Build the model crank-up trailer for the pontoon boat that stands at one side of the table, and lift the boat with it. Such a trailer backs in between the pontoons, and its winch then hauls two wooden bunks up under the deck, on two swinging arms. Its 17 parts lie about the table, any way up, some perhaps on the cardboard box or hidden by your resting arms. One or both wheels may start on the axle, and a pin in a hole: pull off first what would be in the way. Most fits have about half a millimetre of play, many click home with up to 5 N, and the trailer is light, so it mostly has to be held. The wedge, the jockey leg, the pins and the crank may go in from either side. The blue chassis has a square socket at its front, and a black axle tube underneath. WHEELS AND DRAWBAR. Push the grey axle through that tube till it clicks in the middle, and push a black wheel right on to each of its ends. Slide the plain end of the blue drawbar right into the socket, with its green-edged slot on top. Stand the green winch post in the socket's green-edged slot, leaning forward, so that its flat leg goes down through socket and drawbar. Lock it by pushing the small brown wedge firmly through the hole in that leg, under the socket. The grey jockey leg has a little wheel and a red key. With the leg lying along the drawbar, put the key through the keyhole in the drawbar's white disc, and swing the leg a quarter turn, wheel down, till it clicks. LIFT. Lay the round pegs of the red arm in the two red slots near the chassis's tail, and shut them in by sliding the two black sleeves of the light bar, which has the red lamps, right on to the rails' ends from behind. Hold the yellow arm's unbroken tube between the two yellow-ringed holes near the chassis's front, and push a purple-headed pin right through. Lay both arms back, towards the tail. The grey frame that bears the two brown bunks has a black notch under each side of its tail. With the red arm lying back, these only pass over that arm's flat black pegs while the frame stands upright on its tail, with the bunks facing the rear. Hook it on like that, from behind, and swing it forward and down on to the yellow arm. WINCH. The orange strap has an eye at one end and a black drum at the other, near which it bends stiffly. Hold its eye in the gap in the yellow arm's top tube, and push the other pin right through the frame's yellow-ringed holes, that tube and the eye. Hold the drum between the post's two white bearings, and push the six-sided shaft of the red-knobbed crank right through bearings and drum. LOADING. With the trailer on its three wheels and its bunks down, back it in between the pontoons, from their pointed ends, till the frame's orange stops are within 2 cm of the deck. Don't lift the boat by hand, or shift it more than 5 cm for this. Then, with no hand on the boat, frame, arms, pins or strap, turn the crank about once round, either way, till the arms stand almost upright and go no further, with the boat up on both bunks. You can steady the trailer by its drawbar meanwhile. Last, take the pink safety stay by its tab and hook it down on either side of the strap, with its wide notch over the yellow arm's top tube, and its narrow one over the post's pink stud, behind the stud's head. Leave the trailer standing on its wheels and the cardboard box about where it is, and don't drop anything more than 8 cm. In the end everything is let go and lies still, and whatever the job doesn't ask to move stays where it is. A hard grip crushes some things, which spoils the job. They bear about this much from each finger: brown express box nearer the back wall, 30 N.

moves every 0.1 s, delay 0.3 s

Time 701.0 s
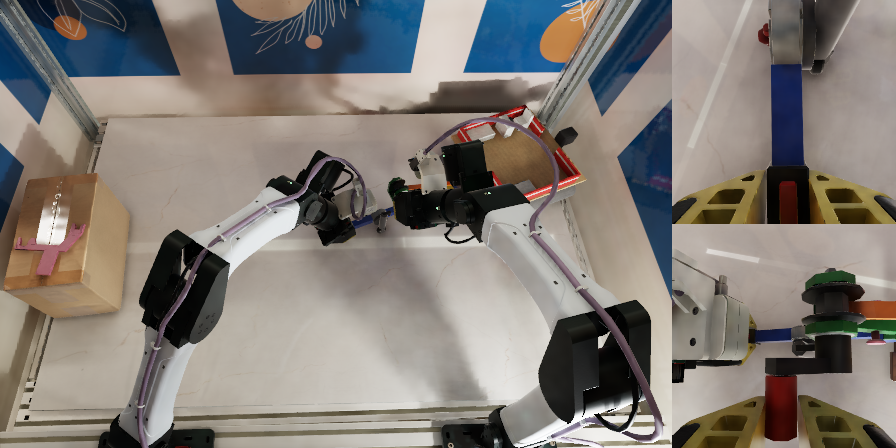C562 R530688359452577542587535536014 L507716364547586519538500408018

R509498506
R510499507
R510499507
R508500507
R506501506
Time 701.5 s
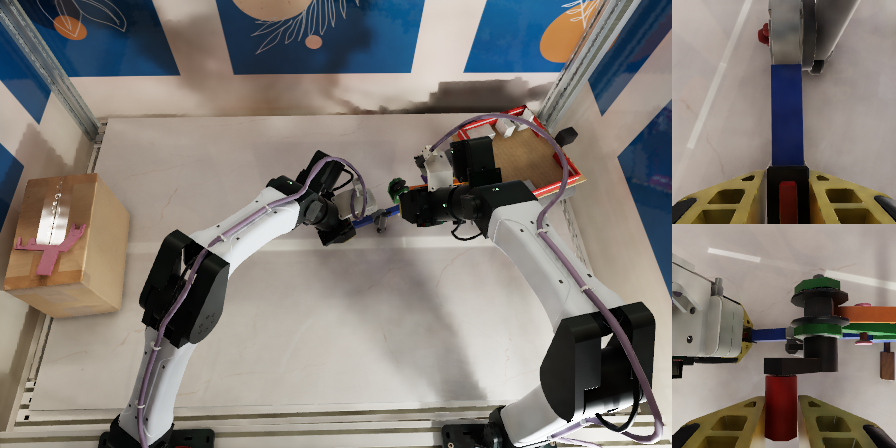C562 R533686360451577542586535537014 L507716364547586519538499408018

R506501507
R506501507
R506501507
R505501506
R503502506
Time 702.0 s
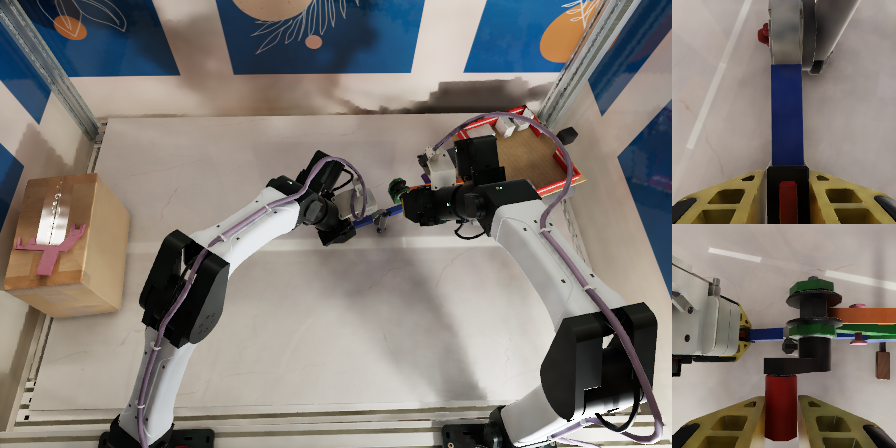C562 R534686360451577541586535537014 L507716364547586519538499407018

R502502505
R502502505
R502502504
R501502504
R501503503
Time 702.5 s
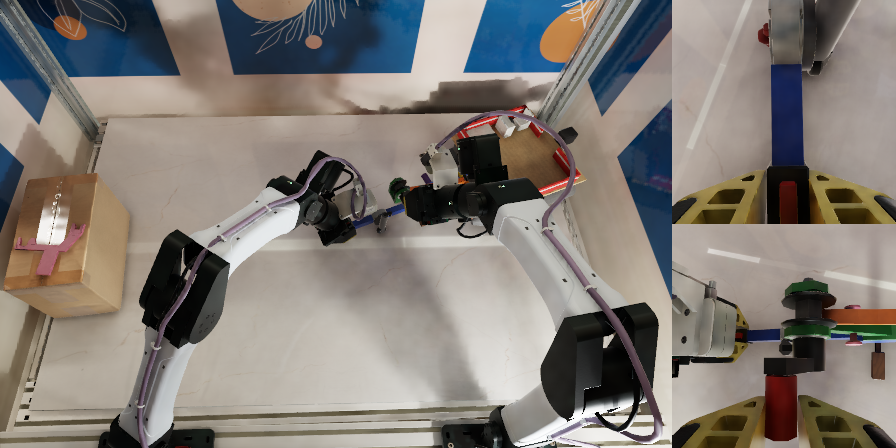C562 R535686360451577542586535536014 L507716364547586519538499407018

R501502503
R501502503
R501503503
R501502502
R501502502
R501502502
R501502502
R501502502
R501502501
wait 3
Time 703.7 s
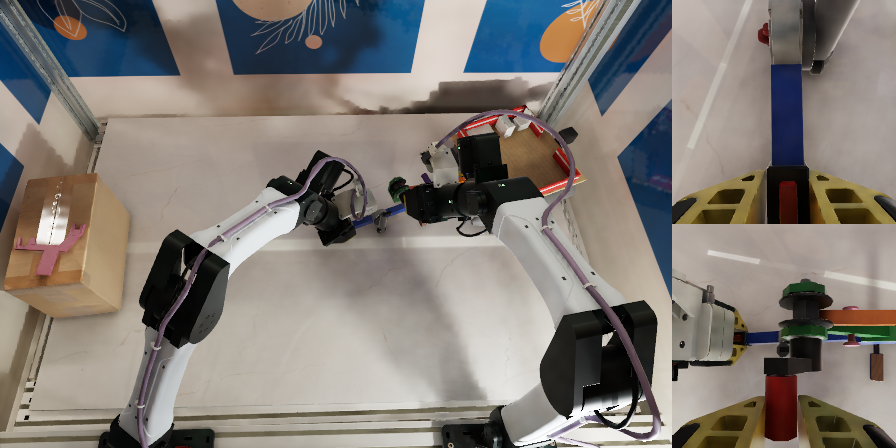C562 R535686361451577542587535536014 L507716364547586519538500408018

hold
R503502502
R506502503
R509503504
R511503504
R513505505
R514507506
R514509506
R513511506500499497490
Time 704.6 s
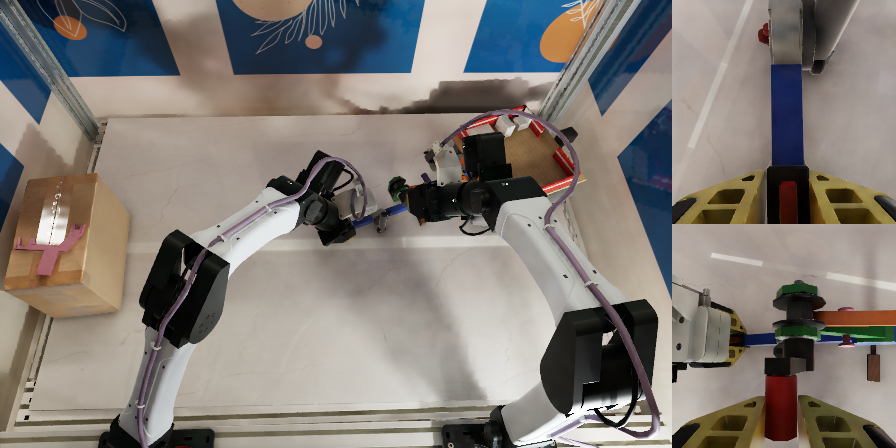C562 R536686362450576542586537535014 L507716364547586519538500408018

R510510504500499497490
R509510504500499497490
R508511503500499497490
R507511503
R507513503
